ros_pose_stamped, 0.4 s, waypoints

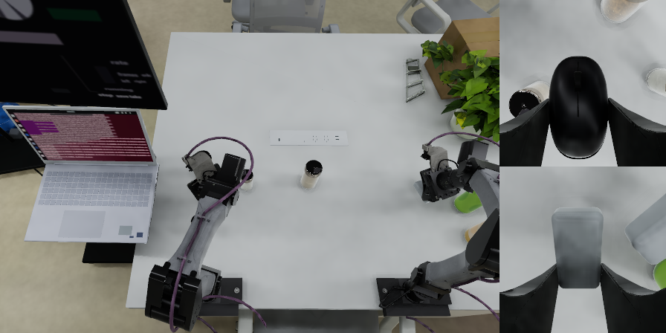R 288 -402 84, 31 12 -94, 34 -94 0, 40. L 259 302 147, 48 42 -77, 65 -76 0, 55. Camera -124 193 1064, 46 -1 -89, 0 -100 1
right_pose: {position: {x: 0.2885, y: -0.4016, z: 0.0845}, orientation: {x: -0.971, y: -0.171, z: -0.167, w: 0.032}}
right_gripper: {position: 0.0398}
left_pose: {position: {x: 0.2586, y: 0.3016, z: 0.1468}, orientation: {x: -0.882, y: -0.327, z: -0.318, w: 0.119}}
left_gripper: {position: 0.0554}

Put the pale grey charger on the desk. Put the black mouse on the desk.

right_pose: {position: {x: 0.2884, y: -0.4016, z: 0.0844}, orientation: {x: -0.971, y: -0.171, z: -0.167, w: 0.032}}
right_gripper: {position: 0.0000}
left_pose: {position: {x: 0.2509, y: 0.2440, z: 0.0844}, orientation: {x: -0.908, y: -0.251, z: -0.323, w: 0.093}}
left_gripper: {position: 0.0137}
